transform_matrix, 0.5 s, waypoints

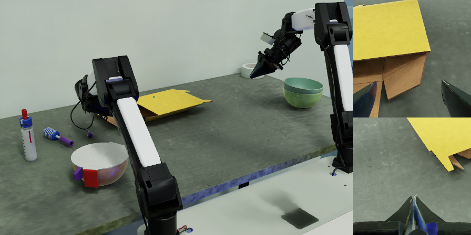R 428 -316 159, 26 72 -64, 94 -34 1, 0. L 535 87 63, 9 -90 -43, -99 -4 -11, 70. Camera -640 667 592, 78 -49 -38, -53 -85 0
right matrix: 0.211 0.942 0.261 0.428 0.608 -0.336 0.720 -0.316 0.766 0.007 -0.643 0.159; gripper: 0.000
left matrix: -0.085 -0.993 0.085 0.535 -0.433 -0.040 -0.900 0.087 0.897 -0.113 -0.427 0.063; gripper: 0.070

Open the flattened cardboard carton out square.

right matrix: 0.213 0.942 0.260 0.428 0.607 -0.336 0.720 -0.316 0.766 0.005 -0.643 0.159
left matrix: -0.084 -0.993 0.084 0.541 -0.434 -0.040 -0.900 0.020 0.897 -0.112 -0.427 0.033
